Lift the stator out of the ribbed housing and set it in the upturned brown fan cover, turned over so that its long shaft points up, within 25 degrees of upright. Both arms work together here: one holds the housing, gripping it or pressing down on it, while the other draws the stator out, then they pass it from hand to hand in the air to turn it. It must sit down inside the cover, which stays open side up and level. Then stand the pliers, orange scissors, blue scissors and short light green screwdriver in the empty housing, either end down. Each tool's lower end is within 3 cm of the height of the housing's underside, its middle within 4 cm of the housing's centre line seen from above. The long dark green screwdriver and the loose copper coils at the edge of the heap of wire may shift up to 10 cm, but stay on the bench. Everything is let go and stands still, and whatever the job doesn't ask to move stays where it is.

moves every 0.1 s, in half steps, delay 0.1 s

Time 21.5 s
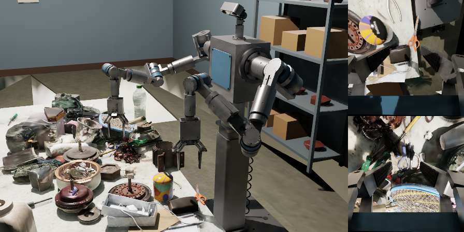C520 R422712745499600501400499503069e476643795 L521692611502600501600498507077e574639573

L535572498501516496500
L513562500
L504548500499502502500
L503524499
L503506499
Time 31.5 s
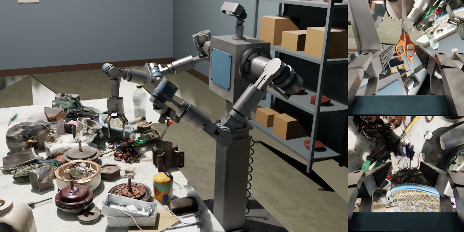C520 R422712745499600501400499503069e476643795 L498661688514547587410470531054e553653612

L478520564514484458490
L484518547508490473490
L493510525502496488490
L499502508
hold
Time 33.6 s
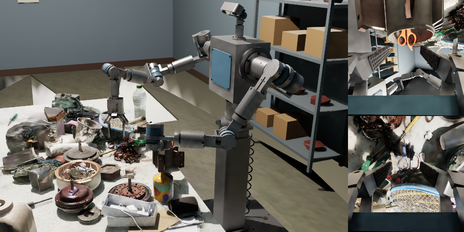C520 R422712745499600501400499503069e476643795 L494695697515534593402496517075e558659616

hold
hold
L496488483
L494474466
L492460448499502502500
L491454439498502506500
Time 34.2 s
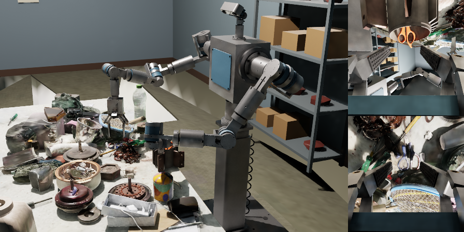C520 R422712745499600501400499503069e476643795 L494692692515534593402495518075e557657613

L495454440492510527500
L502458443484520547500
L509470443475536572500
L512482440469548589500
L511492449471546572500
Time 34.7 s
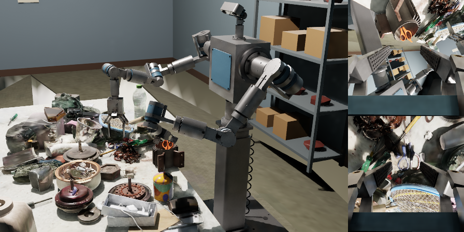C520 R422712745499600501400499503069e476643795 L494681677514553584418458540075e555652604

L511498459476538553500
L510500461477542549500
L509500459475548550500
L507500458473554550496
L509504454473558550500
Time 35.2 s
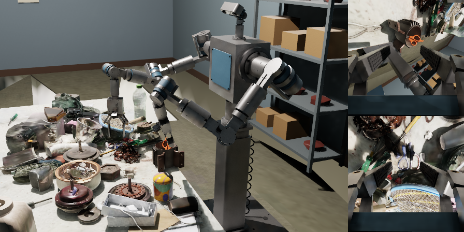C520 R422712745499600501400499503069e476643795 L496681666511577563473441577075e554646598

L510504457473556543495
L509506459473554537500e489482494
L509510459473560532500e489482496
L510514457472564530500
L512530445465576530500
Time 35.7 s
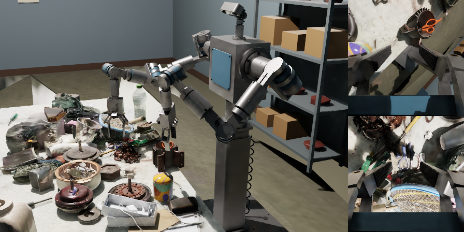C520 R422712745499600501400499503069e476643795 L499683655506593537539464585070e552641595

L513544437459590529500
L513554443463578520500
L512560451469564514500
L508568469480540507500e519536507
L504574484489520502500e525554520
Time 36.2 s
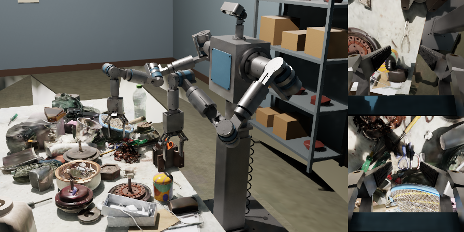C520 R422712745499600501400499503069e476643795 L501695641499600503590499543070e552638591

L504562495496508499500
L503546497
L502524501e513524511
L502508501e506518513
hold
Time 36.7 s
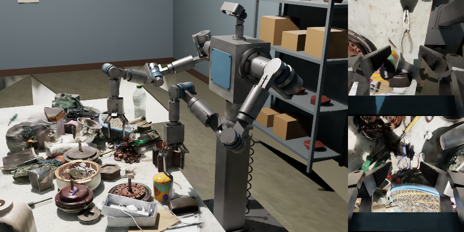C520 R422712745499600501400499503069e476644796 L502707640499600500593501538070e556647594

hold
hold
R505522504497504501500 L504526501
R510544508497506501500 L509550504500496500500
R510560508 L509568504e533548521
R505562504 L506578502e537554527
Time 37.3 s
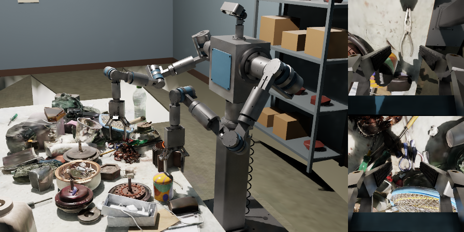C520 R424718746499600500400499505069e478647797 L503713640499600500592501539070e559650595

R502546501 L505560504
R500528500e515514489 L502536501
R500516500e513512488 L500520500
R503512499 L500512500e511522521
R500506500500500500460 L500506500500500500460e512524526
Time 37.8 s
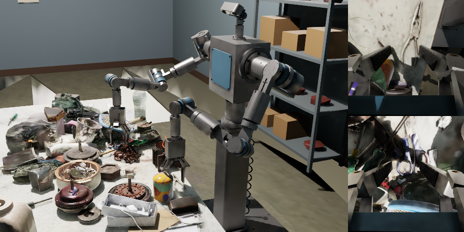C520 R424727747499600500400499506069e482651796 L503725640499600500592501539070e564657599

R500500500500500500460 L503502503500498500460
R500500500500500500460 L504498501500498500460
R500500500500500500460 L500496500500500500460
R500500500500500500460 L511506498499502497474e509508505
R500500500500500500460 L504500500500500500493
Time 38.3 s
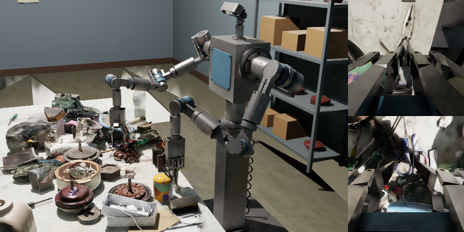C520 R424727747499600500400499506053e482651796 L502723641499600500592501540004e564660602

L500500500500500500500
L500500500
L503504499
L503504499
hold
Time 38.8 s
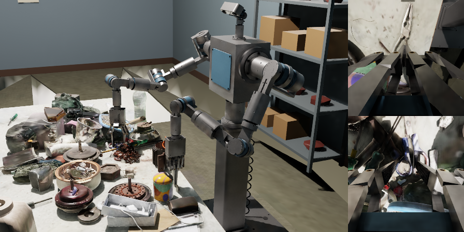C520 R424727747499600500400499506053e482651796 L503723641498600501592501540000e565660601

hold
L500492500500502500514
L502484501498502499506
L500480496498506499517
L495480490500512500511
L494484487501516498529e495498502
L494486487501518498522e494498504
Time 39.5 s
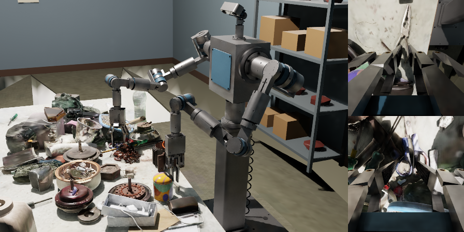C520 R424727747499600500400499506053e482651796 L503720640499600500594501534019e563658601

L495486490500518500533
L495488485498520499522
L496490488498516499523
L497492492500510500513
L498496495500506500508
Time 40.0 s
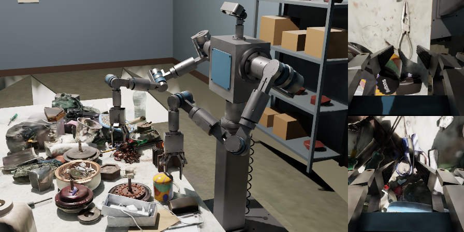C520 R424727747499600500400499506053e482651796 L501717637500600500598501519061e562656600

hold
Le502506507
Le502506507
hold
hold
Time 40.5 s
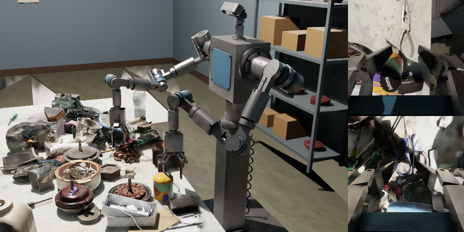C520 R424727747499600500400499506053e482651796 L501716636499600499599501516065e562656599

hold
L504516501502496501500
L508532501503492499500
L506540500
L502544501
L500534500
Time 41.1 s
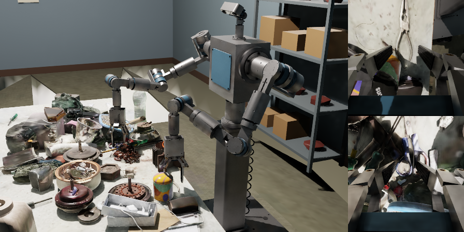C520 R424727747499600500400499506053e482651796 L502722637500600501598500520065e564658600

L501520498
L500512500e509514510
L500510500e508514512
L501506503500500500460
L500500500500500500460
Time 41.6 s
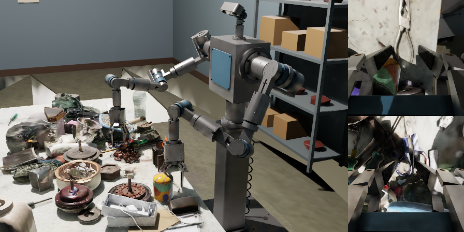C520 R424727747499600500400499506053e482651796 L502727637500600501598500520060e566661601

L502496501500500500460
L502496501500500500460
L502500501500500500460
L500500500500500500460
hold
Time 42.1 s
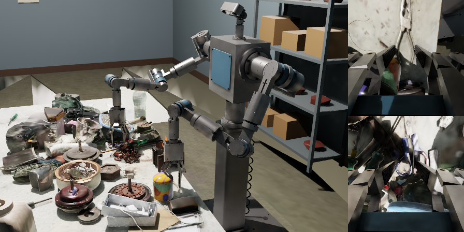C520 R424727747499600500400499506053e482651796 L501726636499600501598501520048e566661601

hold
R500492500 L502484501
R501484498 L502468501
R496482499500514500490 L503432503
R494484500500528500490 L502400505
R492488499500536500490 L498392516506488500490
R492492499500542500490 L497396525511476500490
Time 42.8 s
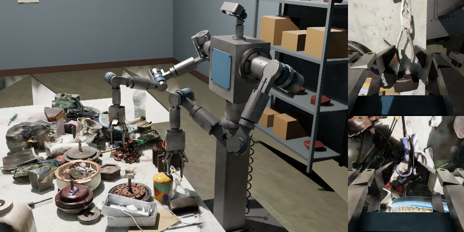C520 R423724747499600500402499520053e481650795 L504711637501600501598499522048e561657603

R494478500500534500490e503494480 L494406538517460494490
R496460500500526500490e500490478 L491414548524446492490
R508432484500514500490 L490418556526438486490
R518408470 L491418559528436483490
R531396458497508497490 L489422562529434479490
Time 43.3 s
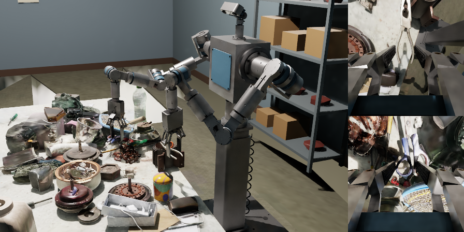C520 R423713745499600501410499543053e481647791 L502687648504598521576484563048e551652613

R539394453494516493490 L487426562529432475490e473472522
R542414456486530486490 L489436564529434468490e478472507
R543436465482542478490 L488444560529434464490
R549450472482552470490 L490458556527440463490
R554452469481560465490e508498484 L491468552524448464490e496498509
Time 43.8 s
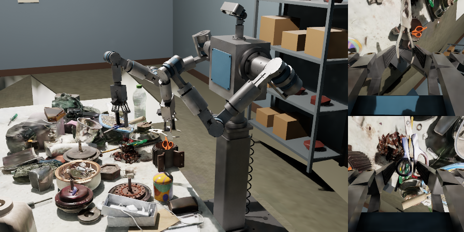C520 R434691734510599489426515566053e478640784 L499671664508587549514450586048e545648622

R554454469483560459490e510498485 L492476550521452461490e502500494
R556456470485560456490 L492480548523452457490
R556454472488558453490 L492484550522452453490
R556454472491556450490 L491488552523454451490e511514506
R556452470495552445490 L491490552522456446490e515516495
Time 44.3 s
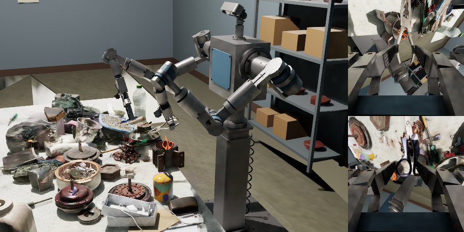C520 R447679727532588465479543588053e480639782 L497665675511573568459441570048e545648626

R556452470496550443490 L492492548522458442490
R556452472499546440490 L492492548521464444490
R556454472501542436490 L494494549520468446490e516520504
R556452472503538435490 L491504557519470443490e519522494
R556452472506536434490 L490514560519472439490
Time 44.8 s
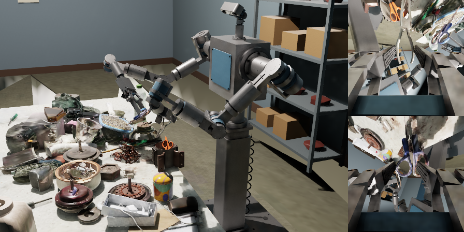C520 R463666718554560441550533580053e484641778 L494663690514548587410470531048e549653628

R543462476505526446490 L492518550515480454490
R532474482504516461490e518520498 L494520538511488472490e515516495
R516486491501508479490e508516507 L497512520505496487490e509508482
R504498500 L500504504
hold
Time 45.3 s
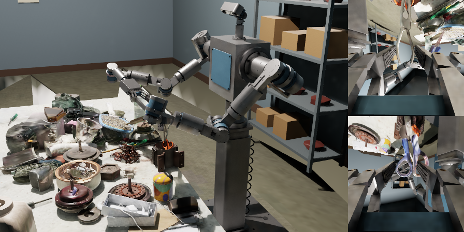C520 R472658714561541432571508570053e489645775 L494668700516535592402498518048e552657629

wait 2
L498520499
L494540498501498498490
L494564498
L499582497e517510466
L498588489e512504456
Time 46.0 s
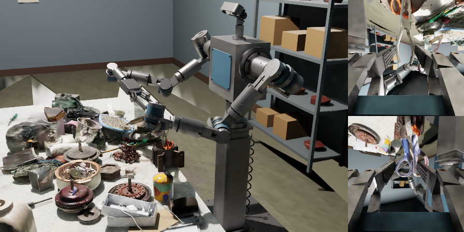C520 R471658714561541432571508570053e489645775 L492677700515534593402497517048e553658628

L493588478
L494572483
L495558490
L498538495
L499522497
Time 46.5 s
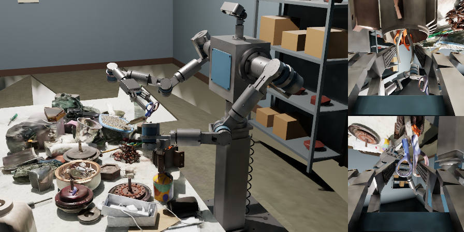C520 R471658714561541432571508570053e489645775 L492697697516534593402498518048e554657621

L500510500500500500519e500496483
L500502500500500500519e501498479
L500500500500500500517
L500500500500500500505
hold
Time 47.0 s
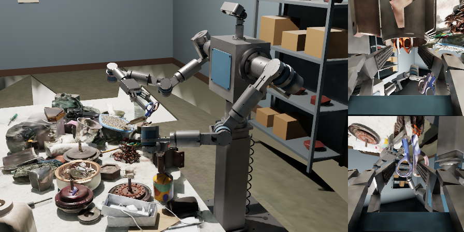C520 R471658714561541432571508570053e489645775 L491698697515534593401498517064e553656619

hold
L497490484
L494478470
R516500485 L492464454
R532500467 L491458443
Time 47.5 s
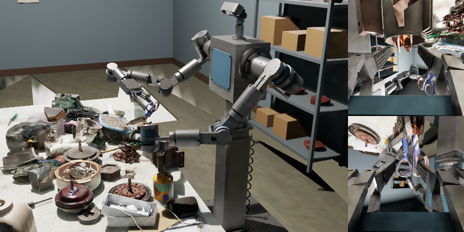C520 R472658713561541432571508569053e490645774 L491695693516534593402498517064e553654616

R562500432 L488450429490500503500
R587500407e571532454 L487444422483500504500
R595500401e574534462 L484438413474500507500
R590504408 L485436404467500507500
R556516442 L487448422474502507500
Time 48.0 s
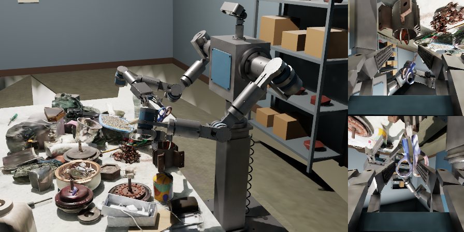C520 R490659694561541432571508570053e503651765 L487680673514547587402497517064e550647607

R524526477 L490462443482502504500
R505518493e499518519 L494480470491500501500
R501506498e494512517 L498494493
hold
hold
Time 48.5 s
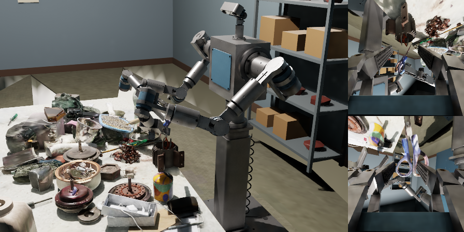C520 R495662688561541432571508570053e509655764 L485673663513557581402496518064e547639601

hold
R498518499501498496490
R496538499503498493490
R496562499502500494490
R498580499e500532539
R493588502e496532545
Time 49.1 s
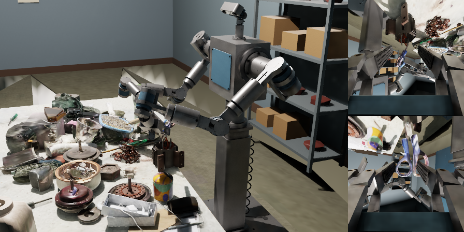C520 R495669688563539433571505570053e509656766 L485673663513557581402496518064e547639601

R485588505
R488572504
R493558502
R497538501
R499522502
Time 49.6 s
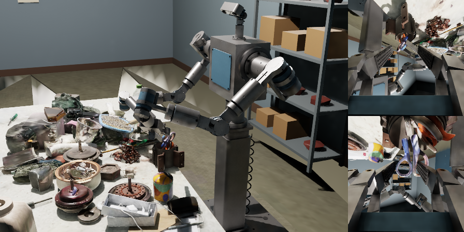C520 R493690688564539433571505570053e507661774 L485673663513557581402496518064e547639601

R500510500501500498520
R498504499501500498520e493504512
R500500500500500500519e496506511
R499500502499500502506
hold
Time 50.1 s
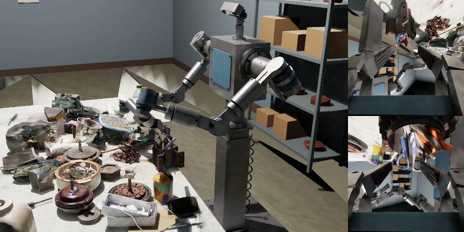C520 R493692688564539434571505571071e506662777 L485673663513557581402496518064e547639601

hold
hold
R486492514
R473484526
R459476540500500504500
R452468548499498508500
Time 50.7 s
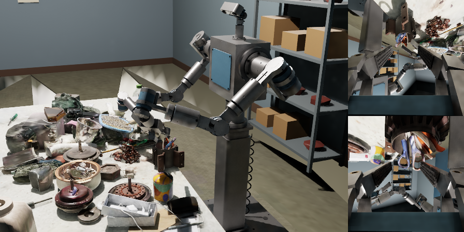C520 R489691692563540433571505570071e503661778 L485673663513557581402496518064e547639601

R441458559498484540500
R432452568497470571500
R442468557497468570488
R458488544499470553488
R460498543502466552480
